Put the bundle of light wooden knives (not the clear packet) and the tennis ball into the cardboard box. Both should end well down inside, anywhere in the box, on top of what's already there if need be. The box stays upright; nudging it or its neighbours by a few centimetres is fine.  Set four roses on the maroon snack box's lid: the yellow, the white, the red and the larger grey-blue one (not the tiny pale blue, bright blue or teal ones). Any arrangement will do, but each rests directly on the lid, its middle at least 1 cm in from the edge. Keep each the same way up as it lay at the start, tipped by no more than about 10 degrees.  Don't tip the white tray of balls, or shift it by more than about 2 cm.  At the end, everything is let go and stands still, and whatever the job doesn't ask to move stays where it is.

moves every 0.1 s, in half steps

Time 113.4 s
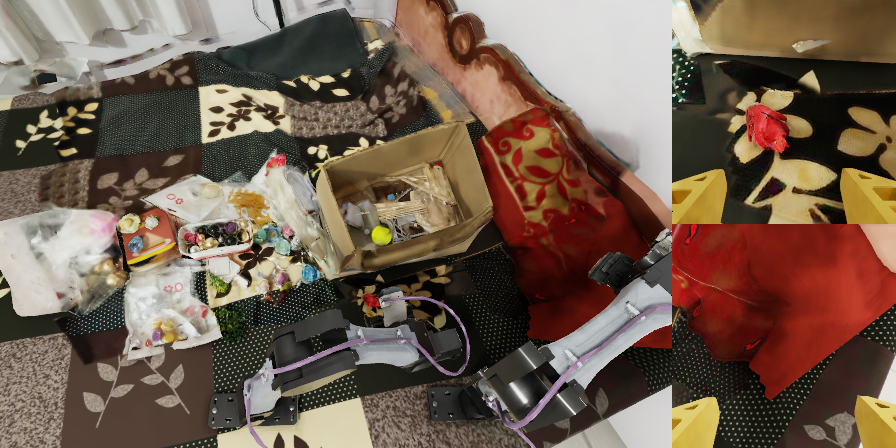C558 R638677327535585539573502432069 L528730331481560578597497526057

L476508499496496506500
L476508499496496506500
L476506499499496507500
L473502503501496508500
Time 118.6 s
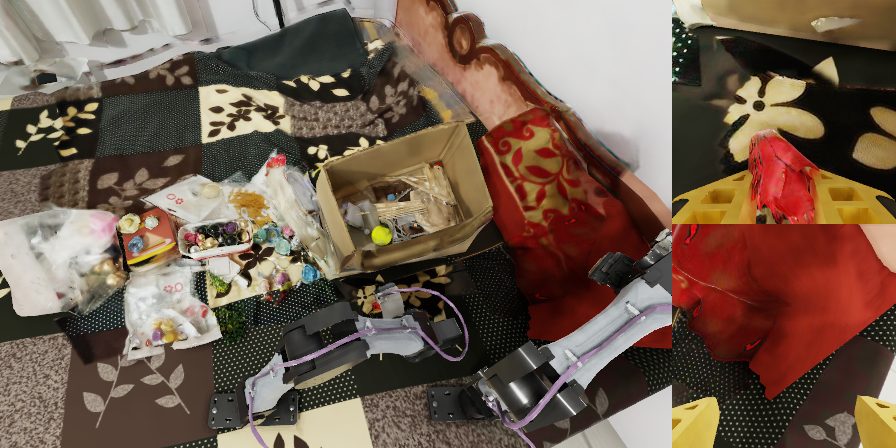C558 R638677327535585539573502431069 L527736333475566571593496536023

L481494501503500507490
L481492501503500507490
L480492499504500509490
L480492499502500510490
L480494499502500510490
L480492499502500510490
L480492499502500510490
L480492499504500509490
L428464504512492514508
L378436507522482521500
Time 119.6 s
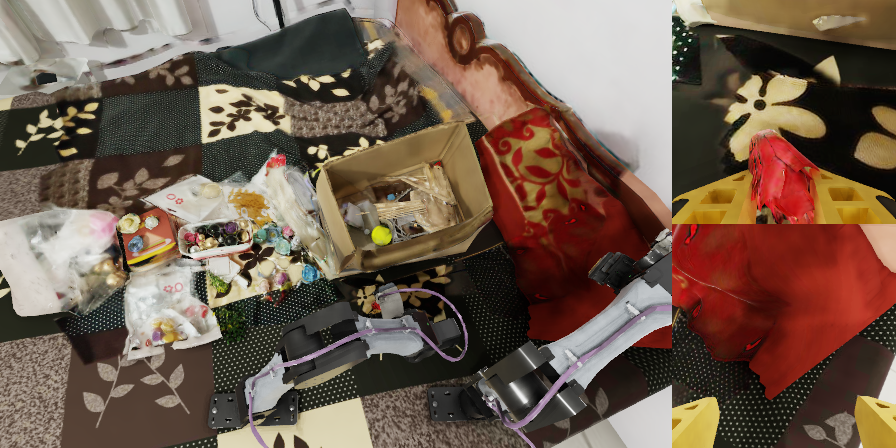C558 R638677327535585539573502431069 L525736333474566570593497537023

L335422503525474520500
L320406505529470514500
L306406507529470512500
L298414508525470513500
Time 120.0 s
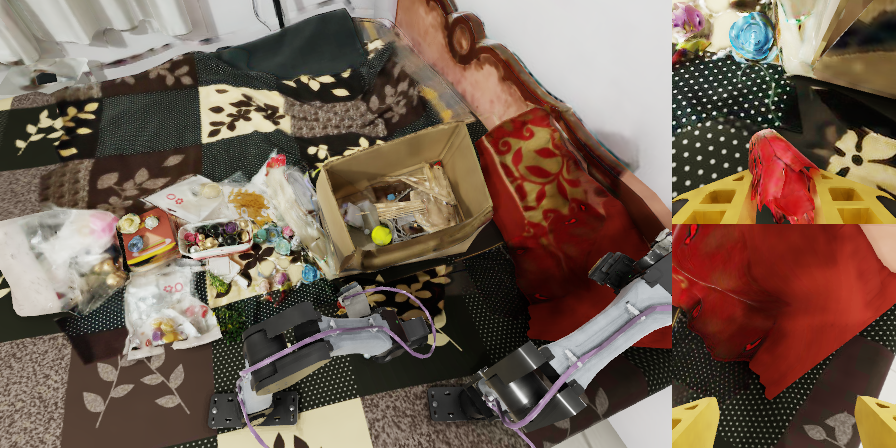C558 R638677327535585539573502431069 L502728332463561571587496549023

L301424517518476517500
L313432530511484517500
L324444540501490517500
L335456546492496512500
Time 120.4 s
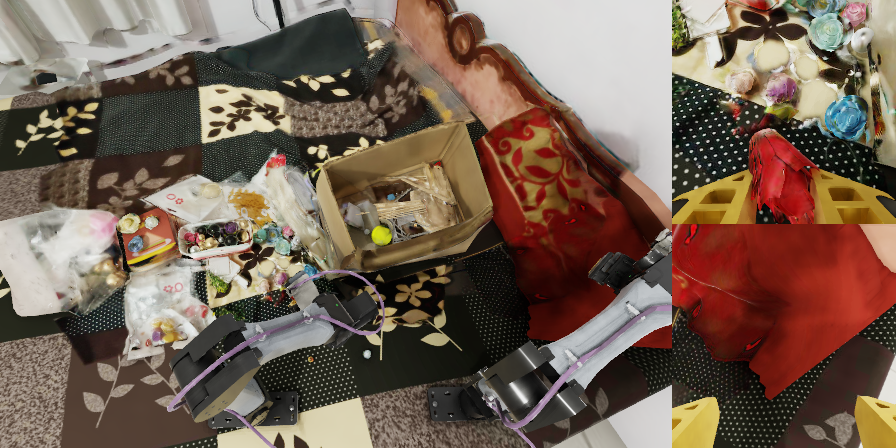C558 R638677327535585539573502431069 L473720337454560565579494561023

L343458556489498511500
L350460562489500509500
L355448573494500507500
L359436582499500503500
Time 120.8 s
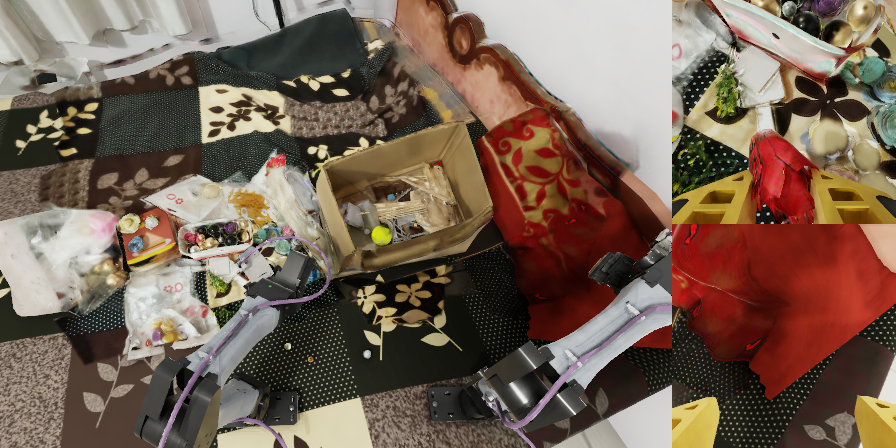C558 R638677327535585539573502431069 L447713347447563557571497571023

L355440584499498503500
L355440590499498503500
L353448589497496503500
L350456581495494504500
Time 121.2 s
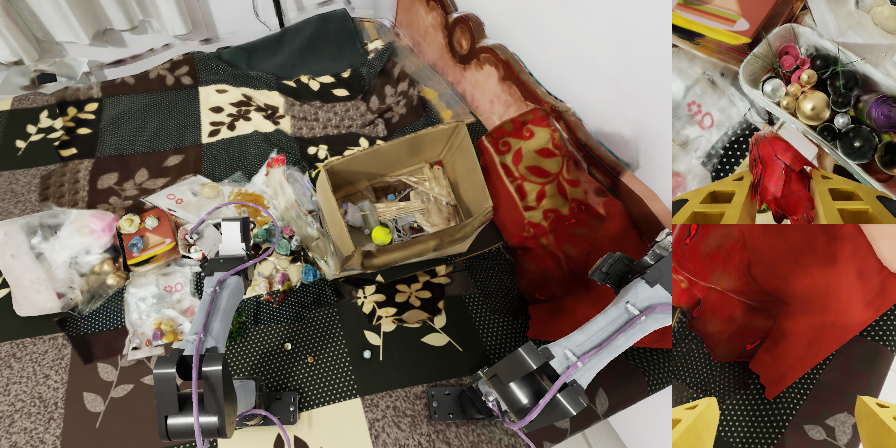C558 R638677327535585539573502431069 L420706359442565549563498578023

L347456576499492503500
L346452572501492502500
L360470560498492501500
L374490546493492499500
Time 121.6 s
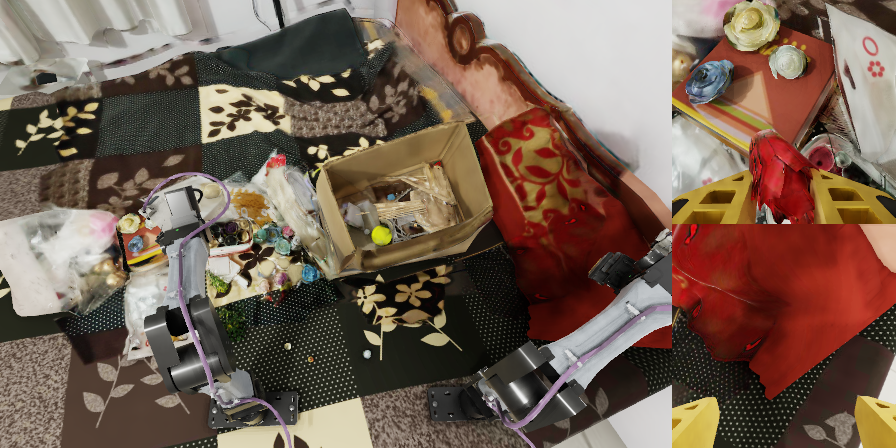C558 R638677327535585539573502431069 L395702371438566542556499583023

L410520528498494501500
L433540517504494505500
L467544503507496506500
L480540499507496506500
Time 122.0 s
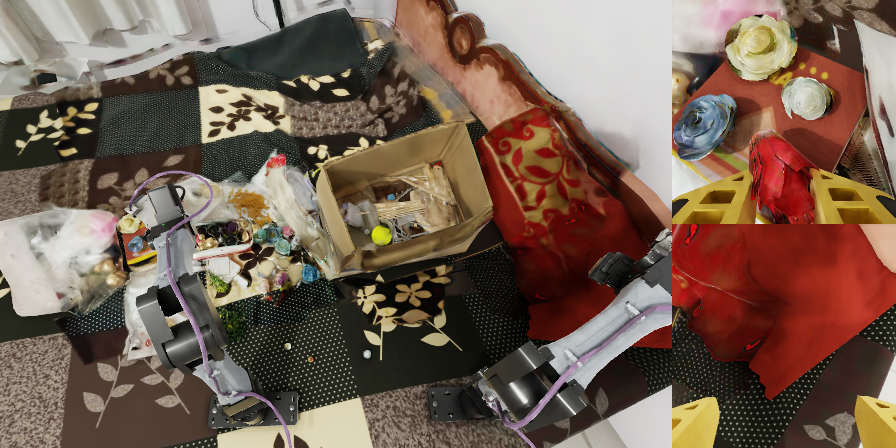C558 R638677327535585539573502431069 L386708374438567540554500584023

L487532495504496505500
L487524495504496505500
L488518492
L491514489501496502500
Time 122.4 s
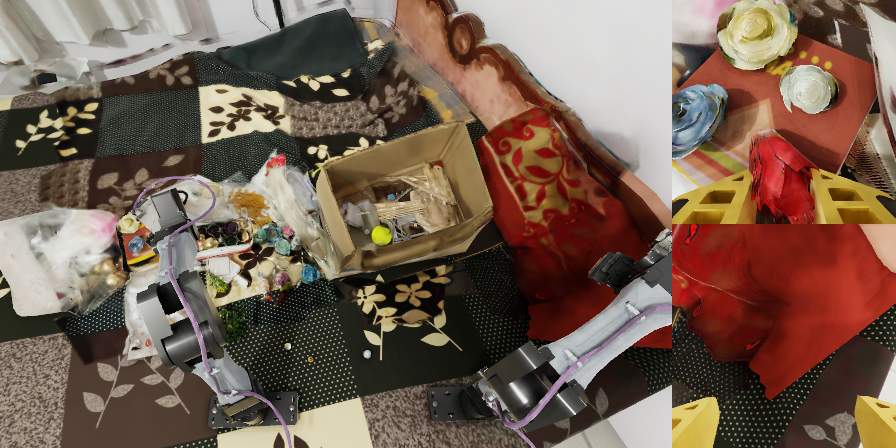C558 R638677327535585539573502431069 L386711374437566541554499584023

L496504495
L498496501502496504500
L498496501
L495494498
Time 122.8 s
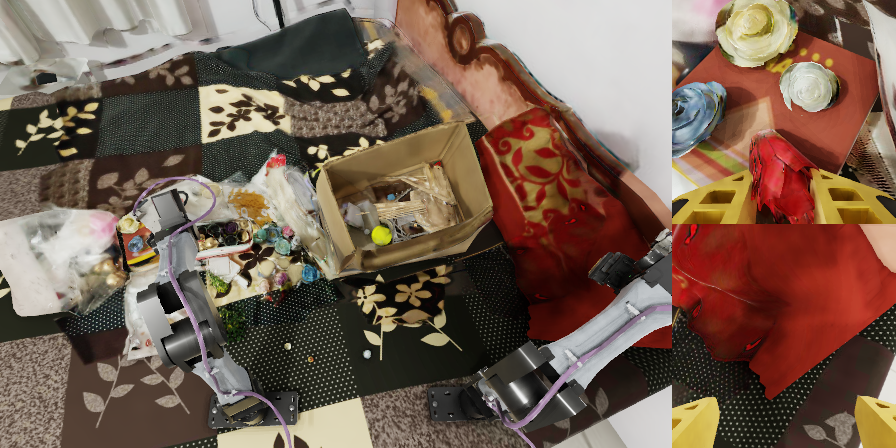C558 R638677327535585539573502431069 L386711374437567541554499584023

L495492498
L495492498
L495492498
L495492498
L495492498
L495492498
L495492498
L496494500
L496494500
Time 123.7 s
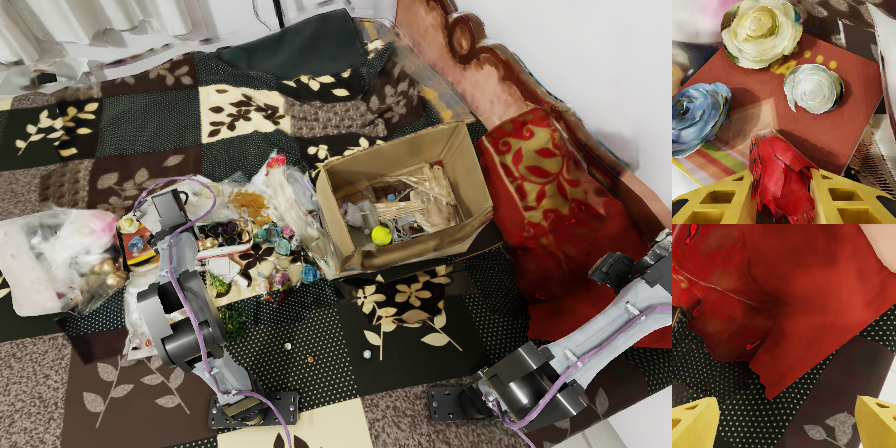C558 R638677327535585539573502431069 L386711373436566540553500585023

L496494502
L498496501
L499496503
L499496503
L499496503
L499496503
L499496503
L499496503
L498496501
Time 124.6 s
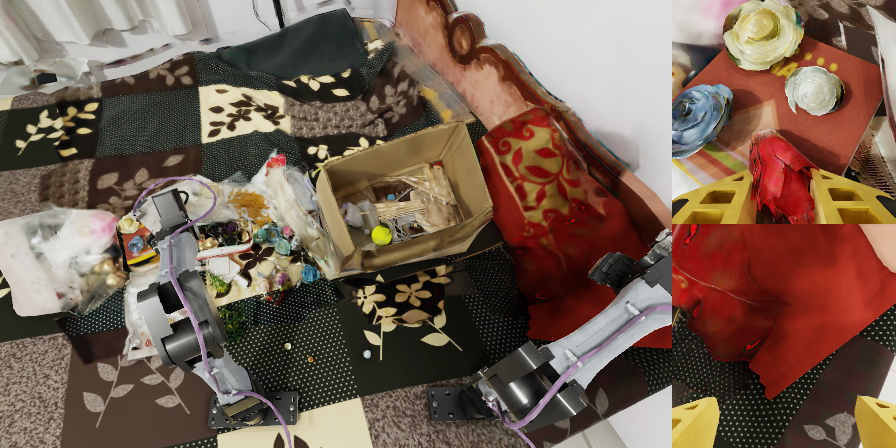C558 R638677327535585539573502431069 L386711374436566539552500585023

hold
hold
hold
L500498500502500499521
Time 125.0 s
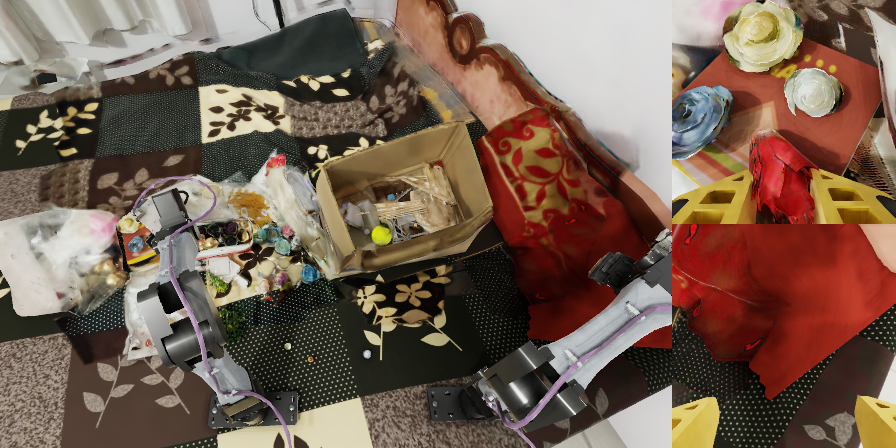C558 R638677327535585539573502431069 L386711374436565540552500585027

L500498500502500499521
L499500498500500500513
hold
hold
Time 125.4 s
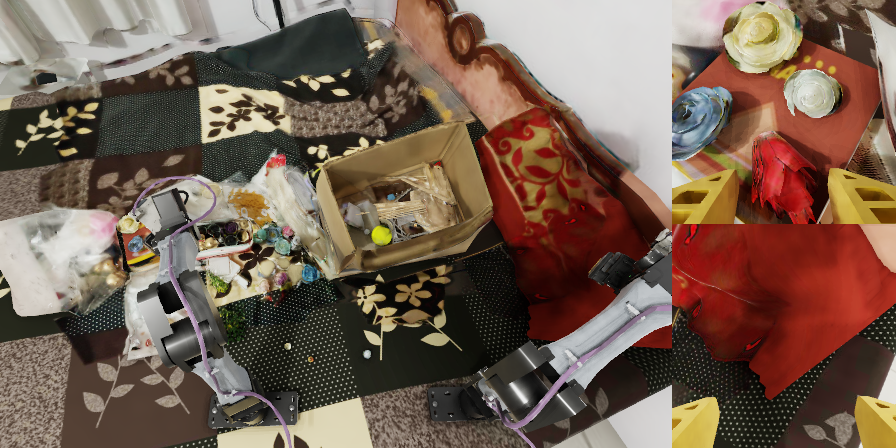C558 R638677327535585539573502431069 L386711374435565540552500585044

hold
L502464488499502498500
L502428478498502496500
L510410468493500483500
L520402459489500474500
L530432453476500458500
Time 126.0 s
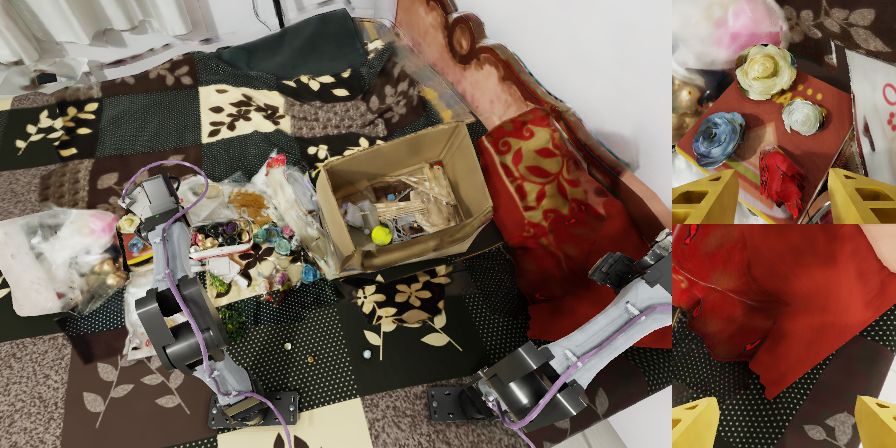C558 R638677327535585539573502431069 L386697374438567539552498585044

L537476444459500443500
L534496445457500442500
L531514450457500444500
L527526454466500455500
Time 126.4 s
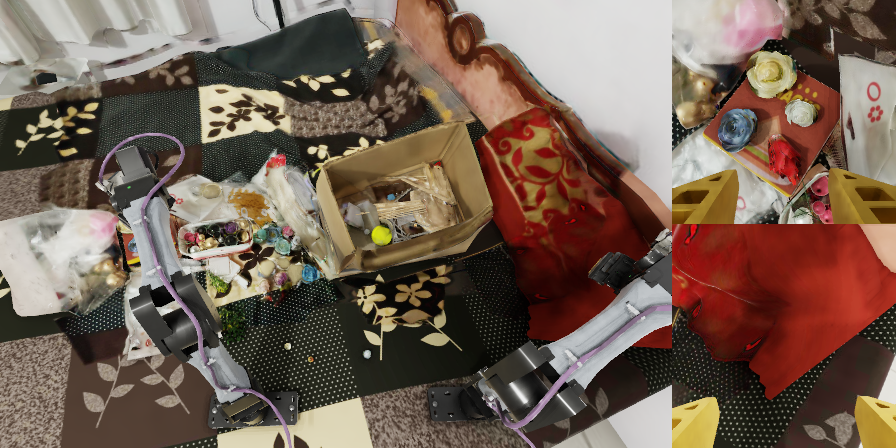C558 R638677327535585539573502431069 L386687373449580532551498586044

L520514464478500468500
L515514472487500479500
L508514482492500486500
L505514491494502492500
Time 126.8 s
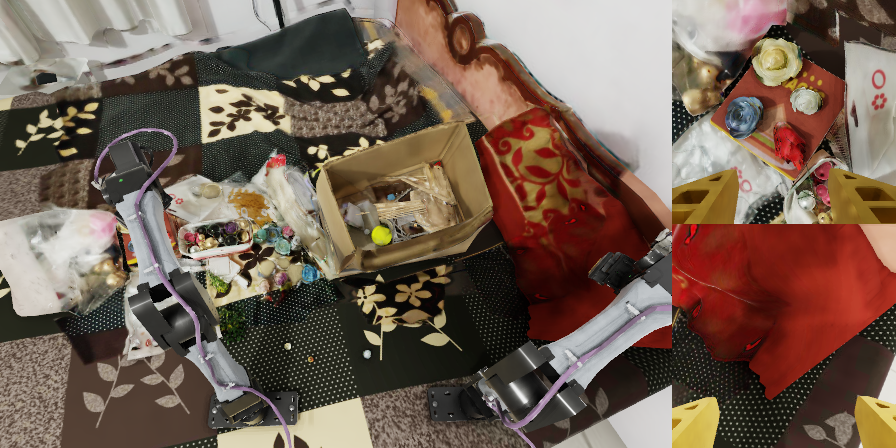C558 R638677327535585539573502431069 L387686372453583529551499586044

L504510500498506494500
L504510500498504494500
L503510501498504494500
L501510497498504494500
L501510497498504494500
L501510497498504494500
L501512497498504494500
L501512497496504495500
L504510498498504494500
L504512498498504494500
L504512498498504494500
L504512498498504494500
L504512498498504494500
L504512498498504494500
L506512498496504495500
L506512498496504495500
L506512498496504495500
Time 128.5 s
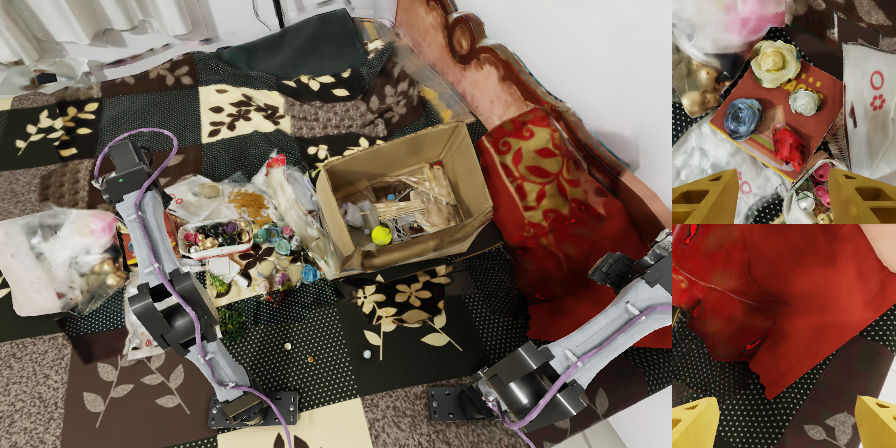C558 R638677327535585539573502431069 L386685372453583530551499586044

L503512497498502494500
L503512497498502494500
L506512498498502494500
L506512498498502494500
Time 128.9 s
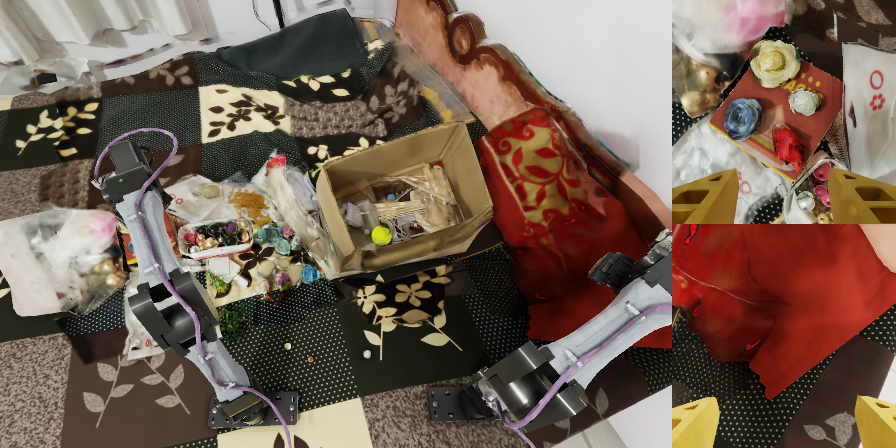C558 R638677327535585539573502431069 L387685372453583530551498586044

L504512498496502495500
L503512497498502494500
L503512497498502494500
